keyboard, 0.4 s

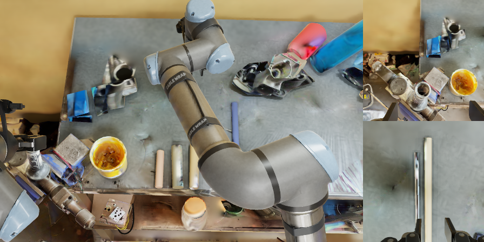R 46 1229 747, 0 100 0, 97 0 24, 32. L -363 927 392, -1 88 48, 100 1 0, 88. Camera 1349, 0 90 43, 100 0 0

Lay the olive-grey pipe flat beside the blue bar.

R> a2 f57 w9
